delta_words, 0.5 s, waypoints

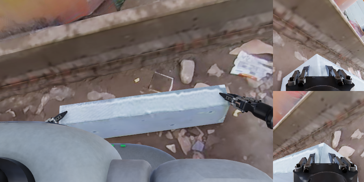R 190 876 374, -62 46 63, 72 66 22, 36. L -401 892 333, 48 49 73, 68 -73 4, 43. Camera 1080, -12 90 42, 99 14 0

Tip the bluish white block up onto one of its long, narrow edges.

R left 5 down 1 near 13 tipaway 2 ccw 2 close 1 L right 3 up 1 near 10 tipaway 2 cw 2 close 5
